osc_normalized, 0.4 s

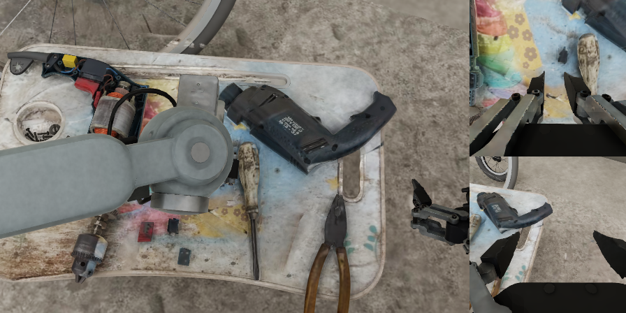R 410 -205 148, 79 13 -60, 15 -99 -1, 92. L 456 105 51, 29 -4 -96, -12 -99 0, 24. Camera 117 71 960, 37 0 -93, -1 -100 0

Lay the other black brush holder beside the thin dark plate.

[0.000, 0.000, 0.000, 0.000, 0.000, 0.000, -1.00, 0.065, -0.051, -0.011, -0.011, -0.038, -0.005, 0.46]
